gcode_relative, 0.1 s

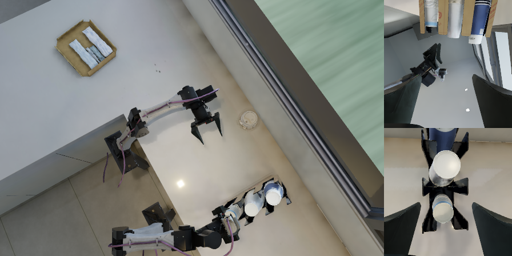R 311 -331 281, 91 -12 -39, -8 -99 11, 86. L 411 10 301, 2 -88 -48, 94 -14 30, 86. Camera 220 -142 1438, 12 20 -97, 86 -50 0

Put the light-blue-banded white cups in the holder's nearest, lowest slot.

T1 G91 G1 X-0.1 Y-0.2 Z-0.5 A0.1 B0.1 C-0.1 S87.0
T2 G91 G1 X0.0 Y0.0 Z0.0 A0.0 B0.0 C0.0 S87.0
